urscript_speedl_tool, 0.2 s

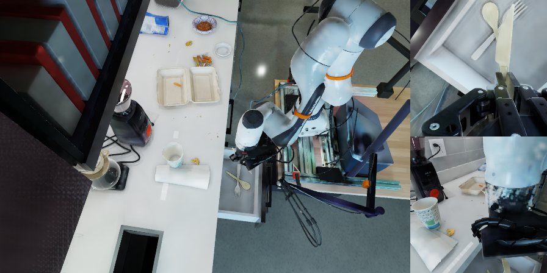R 151 1092 443, 0 100 0, -84 0 -55, 10. Camera 1114, -1 89 45, 100 1 0

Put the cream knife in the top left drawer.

speedl(in_tool([0.005, 0.000, 0.152, 0.00, 0.00, 0.00]), a=5)
rq_move(255)
